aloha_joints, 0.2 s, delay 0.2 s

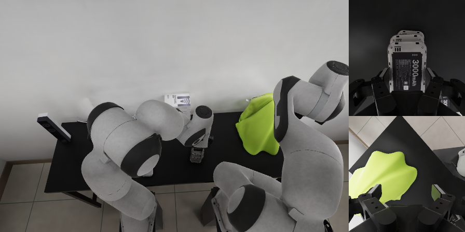R joints -26 -44 -14 -148 -10 106 55, 241 -461 351, 2 -2 -100, -72 70 -3, 85. L joints -32 3 -18 -151 2 154 92, 278 -99 90, 1 -1 -100, 15 99 -1, 59. Camera -169 33 1129, 52 -1 -85, -6 -100 -2
[-0.555, 0.048, -0.310, -2.641, 0.038, 2.696, 1.612, 0.70, -0.460, -0.767, -0.247, -2.583, -0.181, 1.855, 0.964, 1.00]

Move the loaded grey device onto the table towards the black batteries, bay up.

[-0.522, 0.261, -0.237, -2.276, 0.105, 2.528, 1.582, 0.23, -0.460, -0.767, -0.247, -2.583, -0.181, 1.855, 0.964, 1.00]
